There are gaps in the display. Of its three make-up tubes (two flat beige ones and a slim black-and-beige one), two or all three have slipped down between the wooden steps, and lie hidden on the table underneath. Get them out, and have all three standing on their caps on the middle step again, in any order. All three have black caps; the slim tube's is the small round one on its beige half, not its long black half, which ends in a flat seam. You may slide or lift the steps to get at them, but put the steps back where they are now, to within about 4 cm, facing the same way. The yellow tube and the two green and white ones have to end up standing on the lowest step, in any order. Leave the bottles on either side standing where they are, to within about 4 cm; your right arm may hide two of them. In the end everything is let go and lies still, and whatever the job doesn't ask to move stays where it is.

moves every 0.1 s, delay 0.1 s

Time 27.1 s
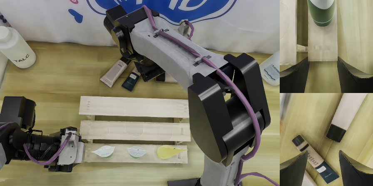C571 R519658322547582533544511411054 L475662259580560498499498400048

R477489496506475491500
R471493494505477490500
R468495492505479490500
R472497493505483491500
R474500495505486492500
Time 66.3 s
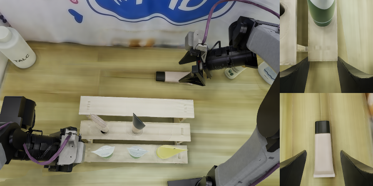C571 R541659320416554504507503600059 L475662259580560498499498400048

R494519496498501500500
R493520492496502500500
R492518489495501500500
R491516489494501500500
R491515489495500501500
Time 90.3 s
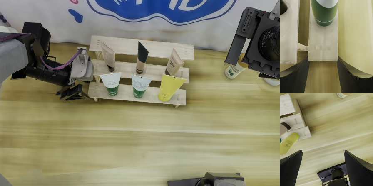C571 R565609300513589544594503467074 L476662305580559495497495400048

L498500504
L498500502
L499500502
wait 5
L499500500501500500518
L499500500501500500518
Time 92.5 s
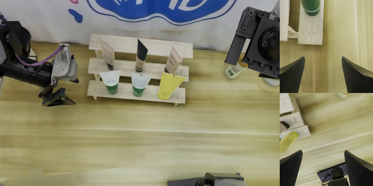C571 R565609300513589544594503467074 L467650298580560495499493400066

L503461488506501500500
L504471492504501500500
L504483496
L503490500
L502492501
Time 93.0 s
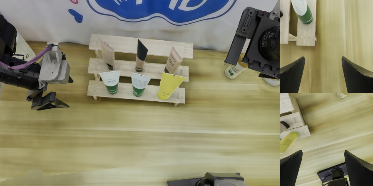C571 R565609300513589544594503467074 L468641294579561496498496400066

L502492501
L502493501
L502493502
L502494501
L502495501
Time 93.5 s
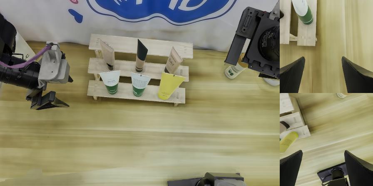C571 R565609300513589544594503467074 L468640295579561496498497400066

L501497500
hold
hold
hold
hold
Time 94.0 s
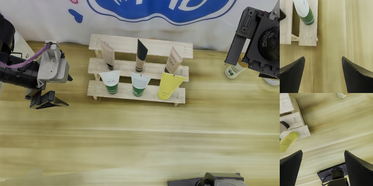C571 R565609300513589544594503467074 L468639295579561497498498400066

hold
hold
hold
hold
hold
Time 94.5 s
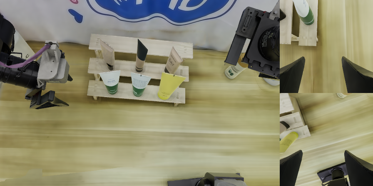C571 R565609300513589544594503467074 L468639295579561497498498400066

hold
hold
hold
hold
hold
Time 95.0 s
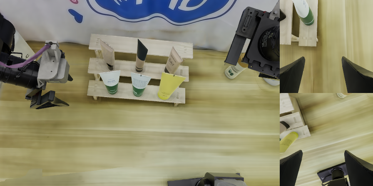C571 R565609300513589544594503467074 L468639295579561497498498400066

done
